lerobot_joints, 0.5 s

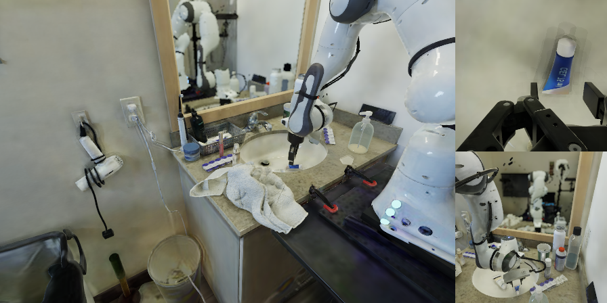R joints -14 45 -3 -128 -15 177 -34, 488 -136 -92, 4 -7 -100, -53 84 -8, 52. Camera -99 616 512, 72 -46 -52, -55 -84 -1
{"j1.pos": -13.8, "j2.pos": 45.4, "j3.pos": -2.8, "j4.pos": -128.4, "j5.pos": -14.7, "j6.pos": 177.3, "j7.pos": -34.4, "grip.pos": 60}

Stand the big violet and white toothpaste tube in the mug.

{"j1.pos": -15.8, "j2.pos": 24.5, "j3.pos": 6.9, "j4.pos": -136.5, "j5.pos": -11.1, "j6.pos": 163.2, "j7.pos": -35.4, "grip.pos": 59}
